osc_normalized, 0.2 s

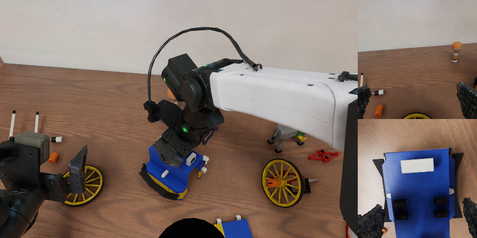R 319 23 114, 15 24 -96, 84 -54 0, 82. L 235 253 188, 99 -2 -13, -3 -100 -8, 92. Camera -25 2 567, 70 4 -71, 9 -100 3

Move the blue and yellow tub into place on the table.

[0.008, 0.003, -0.040, 0.009, -0.005, -0.002, -0.79, 0.000, 0.000, 0.000, 0.000, 0.000, 0.000, -0.99]
